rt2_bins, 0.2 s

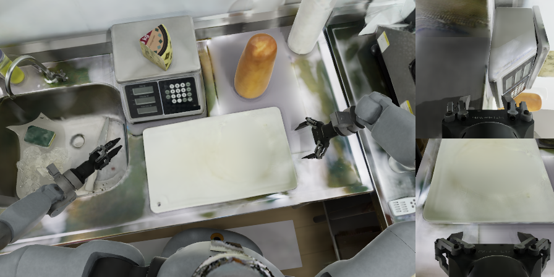R 467 -228 274, -15 52 -84, 96 29 0, 102. L 392 406 252, 80 -57 -19, 16 -11 98, 62. Camera 87 41 1405, 30 4 -95, 13 -99 0

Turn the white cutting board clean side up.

0 128 128 128 127 127 129 0 128 128 128 128 128 128 96
